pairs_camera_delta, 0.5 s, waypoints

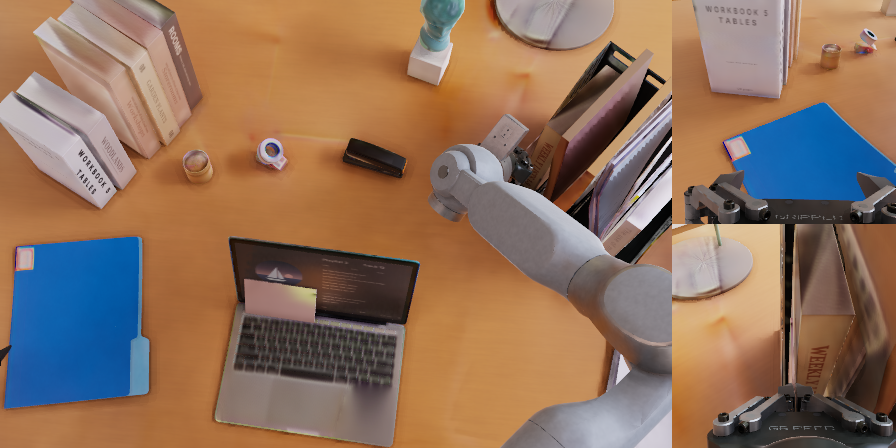R 324 -123 1270, 50 -20 84, 71 65 -27, 2. L -559 171 1171, 38 -43 82, 89 41 -20, 102. Camera 1302, 0 -37 -93

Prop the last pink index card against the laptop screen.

R: position x=-14 y=-14 z=-61 rotation rx=+0.2 ry=-0.4 rz=-0.5 grip=-2
